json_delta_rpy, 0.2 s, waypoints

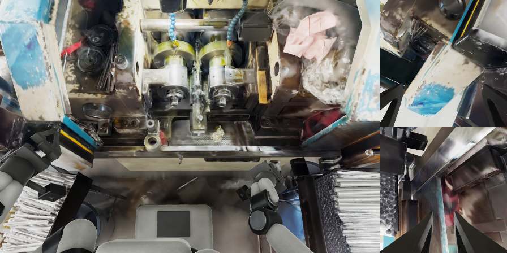R 254 -369 217, 46 -50 -74, 81 57 12, 23. L 276 255 472, 77 1 -63, -35 84 -41, 89. Camera 104 -97 1080, 33 0 -94, 0 -100 0

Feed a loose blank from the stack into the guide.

{"right": {"position": {"x": -11.4, "y": -30.1, "z": 6.7}, "rotation": {"roll": -0.3, "pitch": -2.1, "yaw": -5.3}, "grip": 0.27}}
